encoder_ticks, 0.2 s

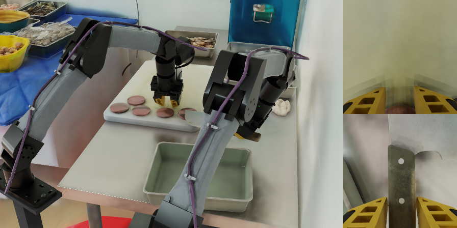R joints 1 138 123 -77 -24 -93, 457 -151 68, -5 40 -91, 100 8 -2, 28. L joints -13 139 119 -57 -10 -34, 518 140 37, 26 11 -96, 38 -93 -1, 27. Camera -421 -526 687, 70 49 -52, 57 -82 0
2062,3614,3442,1171,1779,988,28,1902,3633,3407,1402,1938,1664,27

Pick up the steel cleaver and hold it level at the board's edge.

2087,3640,3482,1094,1755,869,0,1902,3633,3407,1402,1938,1664,25
